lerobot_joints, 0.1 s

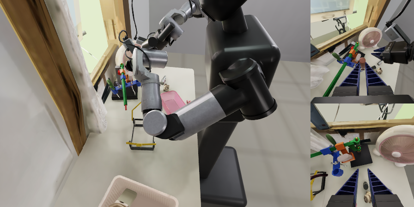R joints -48 -89 47 -138 -46 66 -13, 407 -277 232, 64 -2 -77, -3 -100 0, 29. L joints -61 30 -39 -113 48 66 54, 414 -141 315, 41 -73 -54, -75 -61 26, 16. Camera 215 637 828, 8 -70 -71, -99 -12 1
{"right_j1.pos": -47.7, "right_j2.pos": -89.4, "right_j3.pos": 47.5, "right_j4.pos": -137.7, "right_j5.pos": -45.6, "right_j6.pos": 66.0, "right_j7.pos": -13.5, "right_grip.pos": 28, "left_j1.pos": -60.9, "left_j2.pos": 29.6, "left_j3.pos": -39.0, "left_j4.pos": -113.0, "left_j5.pos": 48.2, "left_j6.pos": 65.6, "left_j7.pos": 54.5, "left_grip.pos": 16}

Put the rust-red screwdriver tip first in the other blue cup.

{"right_j1.pos": -47.7, "right_j2.pos": -89.4, "right_j3.pos": 47.5, "right_j4.pos": -137.7, "right_j5.pos": -45.6, "right_j6.pos": 66.0, "right_j7.pos": -13.5, "right_grip.pos": 29, "left_j1.pos": -61.8, "left_j2.pos": 27.9, "left_j3.pos": -39.2, "left_j4.pos": -110.8, "left_j5.pos": 47.1, "left_j6.pos": 65.7, "left_j7.pos": 55.7, "left_grip.pos": 0}
